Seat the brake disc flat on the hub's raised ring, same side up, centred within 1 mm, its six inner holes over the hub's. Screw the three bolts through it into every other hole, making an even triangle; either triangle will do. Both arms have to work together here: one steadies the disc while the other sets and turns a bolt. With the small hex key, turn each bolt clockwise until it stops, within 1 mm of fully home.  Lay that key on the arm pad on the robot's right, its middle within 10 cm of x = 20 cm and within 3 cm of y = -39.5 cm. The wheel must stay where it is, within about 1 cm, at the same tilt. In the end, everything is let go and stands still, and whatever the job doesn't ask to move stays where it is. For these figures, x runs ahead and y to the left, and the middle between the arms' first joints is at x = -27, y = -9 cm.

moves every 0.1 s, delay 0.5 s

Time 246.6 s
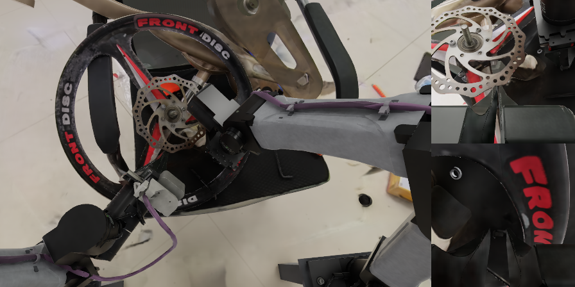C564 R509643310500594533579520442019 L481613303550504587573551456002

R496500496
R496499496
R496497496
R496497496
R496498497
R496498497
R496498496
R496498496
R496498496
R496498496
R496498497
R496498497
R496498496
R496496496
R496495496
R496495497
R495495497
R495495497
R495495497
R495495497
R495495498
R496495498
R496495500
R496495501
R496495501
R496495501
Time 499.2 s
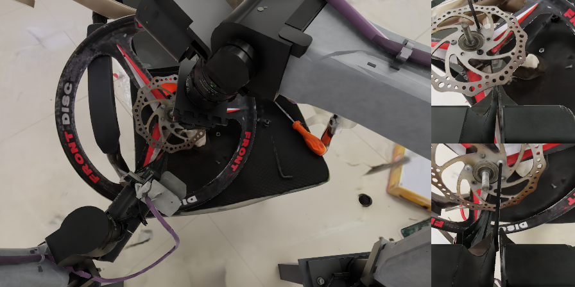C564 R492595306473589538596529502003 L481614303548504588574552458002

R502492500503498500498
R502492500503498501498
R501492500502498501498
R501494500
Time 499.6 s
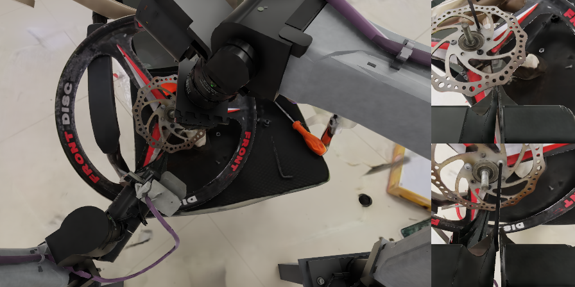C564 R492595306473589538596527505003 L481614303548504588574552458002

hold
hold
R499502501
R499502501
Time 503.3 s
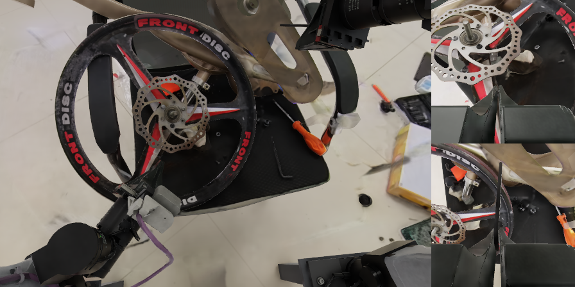C564 R543576338468569565594533512003 L480613297549504587573553457002

R521509509507496497498
R517509506505496498498
R513508504504496498498
R506508500502496499498
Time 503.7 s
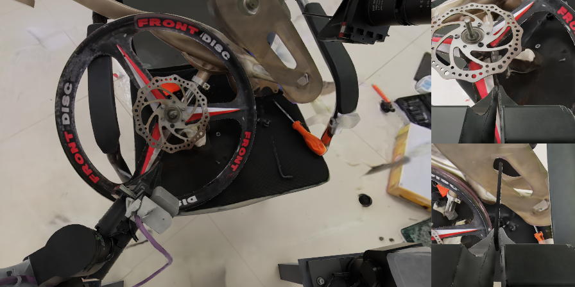C564 R554578346470562572595529514003 L479612297549504587573553457002

R504510499501496499498
R503510500501496500498
R504509501501496500498
R503510500500496500498
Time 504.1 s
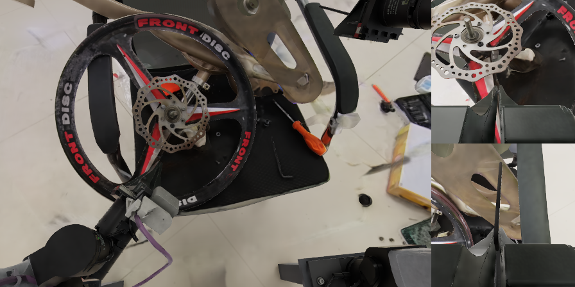C564 R563579351473557578596524516003 L479613297549504587573553457002

R502512500500497500498
R501513500499497500498
R502514500499497500498
R500513499498497500498
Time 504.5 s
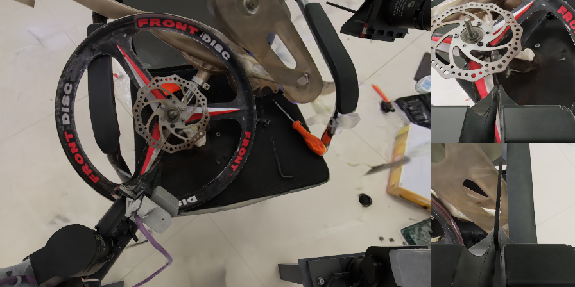C564 R566580353473554580596522518003 L479613297549504587573552457002

R498513497498497501498
R496513496497497501498
R496512496497497501498
R496511496497497501498
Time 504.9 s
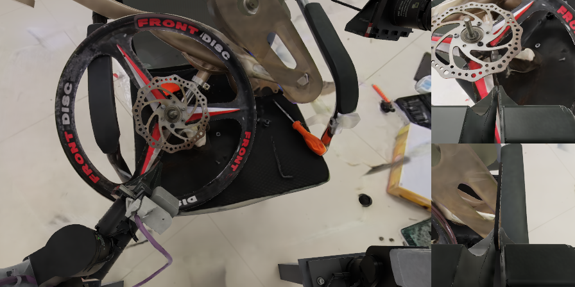C564 R568580355474552581596520519003 L479613297549504587573552457002

R496511496497497502498
R496510497497498501498
R497506498
R498502499
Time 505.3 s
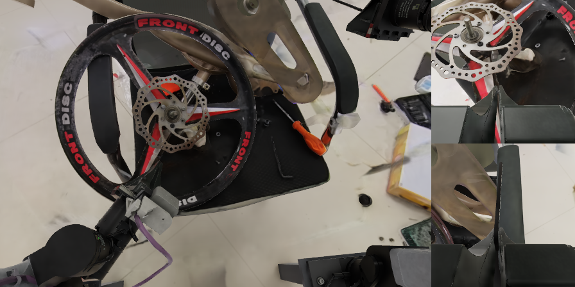C564 R569580355474552582596519519003 L479613297549504587573552457002

R498501499
R499501499
hold
hold
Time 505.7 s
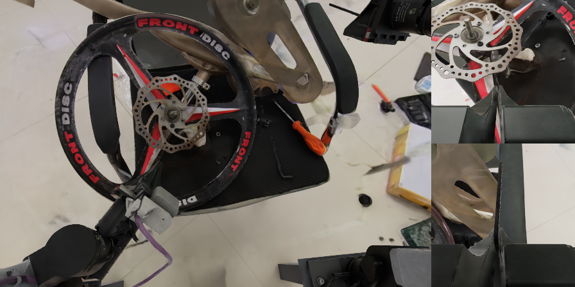C564 R568583354472553580596520520003 L479613297549504587573552457002

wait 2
R500502500
R501504500
R502506500500501500498
R503505501
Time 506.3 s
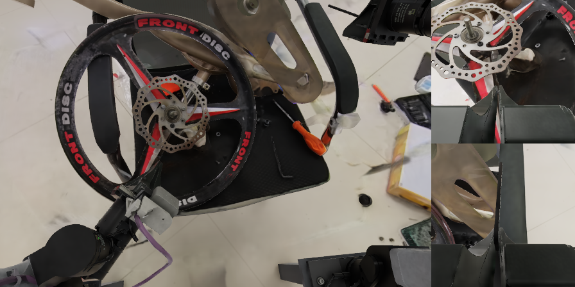C564 R568583354472554580596521520003 L479613297549504587573552457002

R503504502
R504503502
R504504502
R505503502
R505503502
R505503502
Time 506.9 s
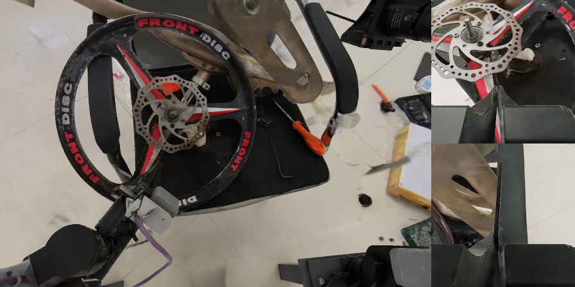C564 R568586354472555579596521520003 L479613297549504587573552457002

R504503502
R504503502
R504503502
R504504502
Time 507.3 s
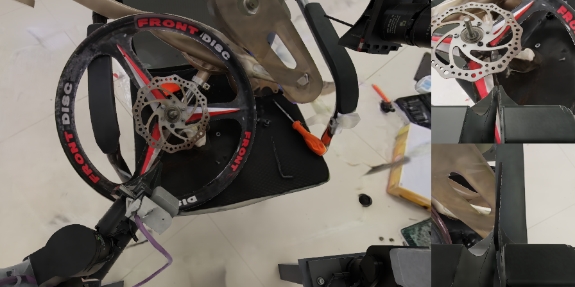C564 R568588354472555579596521520003 L479613297549504587573552457002

R504504502
R504504502
R504504503
R504504503
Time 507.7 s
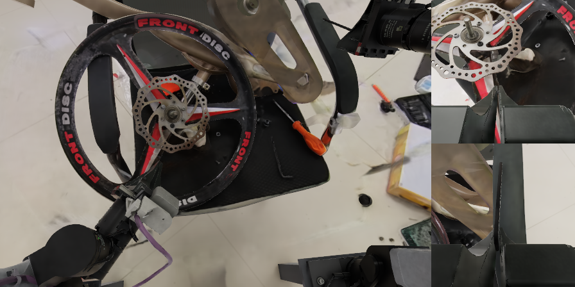C564 R568590353472555579596521520003 L479613297549504587573552457002

R504506502
R504507501
R504507501
R505506500
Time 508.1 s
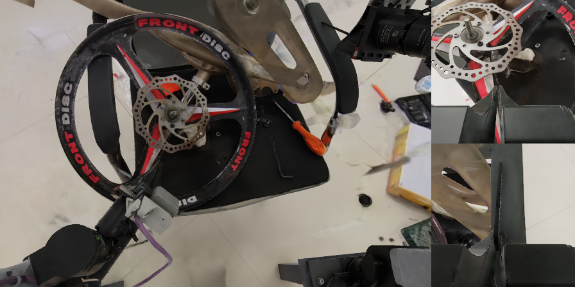C564 R568592354472554579596521520003 L479613297549504587573552457002

R500500500500500500498
hold
hold
hold
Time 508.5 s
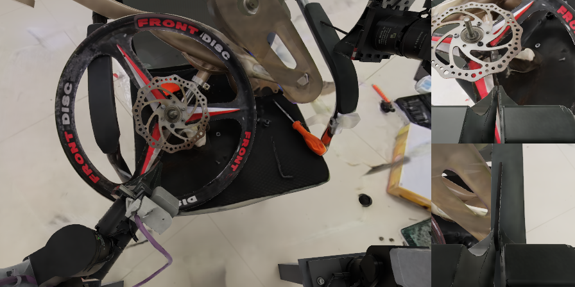C564 R568593354471553580596521521003 L479613297549504587573552457002

R500500500500500500514
R499499500500500500507
R500499500
R503499501
R505499501
R507499502
R506499502
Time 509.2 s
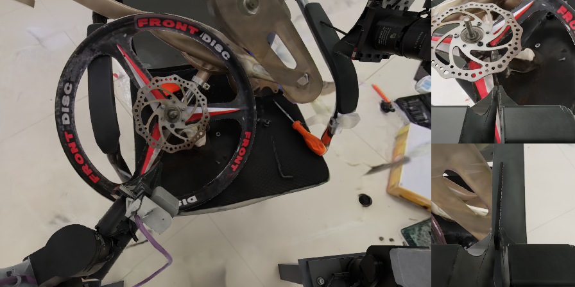C564 R567592354469552579595522523011 L479613297549504587573552457002

R506499502
R507499502
R507499502
R507499502
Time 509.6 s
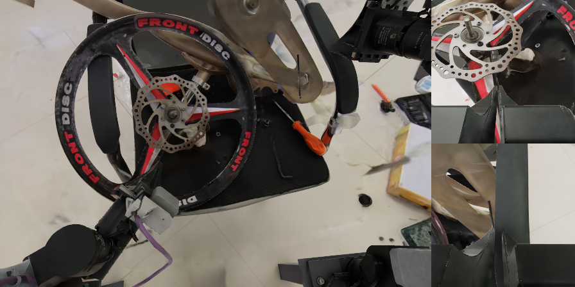C564 R567592354469552579595522523008 L479613297549504587573552457002

R505499502
R505499502
R505499502
R504499502
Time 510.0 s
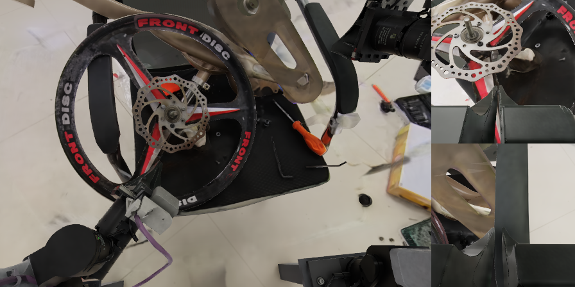C564 R567592354469552579595522523008 L479613297549504587573552457002

R503499502
R501499501
hold
hold
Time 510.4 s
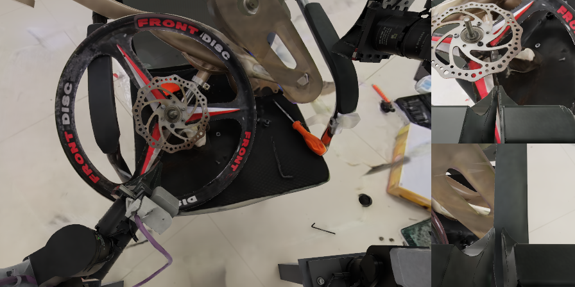C564 R568592354469552579595522523008 L479613297549504587573552457002

hold
hold
hold
hold
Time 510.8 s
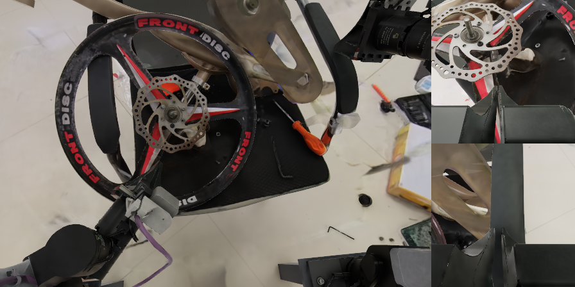C564 R569592354470553580595521522008 L479613297549504587573552457002

hold
hold
hold
R500496500501500500519
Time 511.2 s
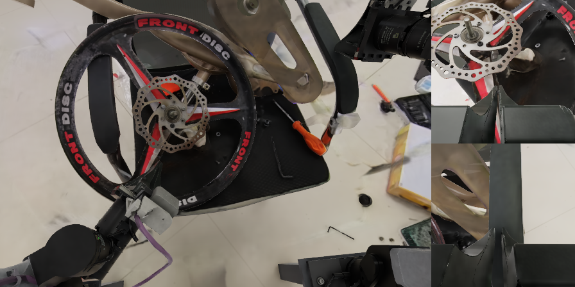C564 R569592354471553580595521521008 L479613297549504587573552457002

R501494499502500500519
R500491498502500500511
R500489497503500500500
R510481496500504496500
R519473494497507492500
R529463495497510488500
R535455499499512486500
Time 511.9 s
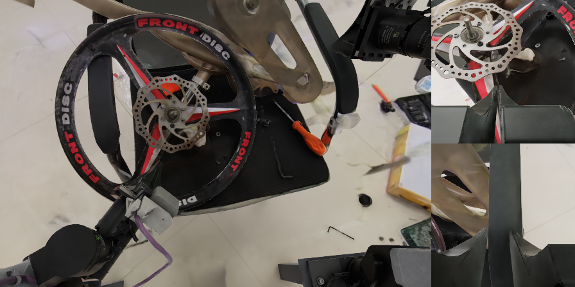C564 R569592354471552580596521521026 L479613297549504587573552457002

R540464497498514487500
R543478492497516490500
R534489493498513493500
R533495490498512496500
